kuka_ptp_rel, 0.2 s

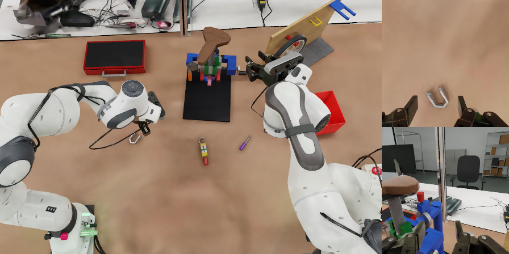R joints -26 -57 63 -146 136 163 -89, 465 -232 438, 90 37 -24, 38 -92 1, 49. L joints -13 5 -31 -141 14 142 11, 366 217 117, 5 7 -100, -90 -44 -8, 62. Camera -164 24 1267, 41 -2 -91, -6 -100 -1

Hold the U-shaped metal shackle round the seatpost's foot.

R: GRIP(48.4)
L: PTP_REL {A1 1.02, A2 0.04, A3 0.95, A4 -2.08, A5 -1.95, A6 1.73, A7 -4.68}
L: GRIP(62.2)
